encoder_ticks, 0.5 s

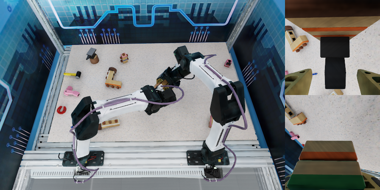R joints 17 106 87 -58 -39 56, 336 -85 154, -4 66 -75, -57 -63 -53, 31. L joints -65 110 93 -68 -35 -16, 251 1 142, 56 19 -81, -57 -62 -54, 58. Camera -165 -2 933, 49 1 -87, -1 -100 -2
2247,3249,3034,1389,1603,2686,31,1303,3304,3104,1279,1646,1869,58

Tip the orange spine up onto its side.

2223,3228,3065,1311,1669,2585,17,1307,3298,3206,1143,1679,1833,87
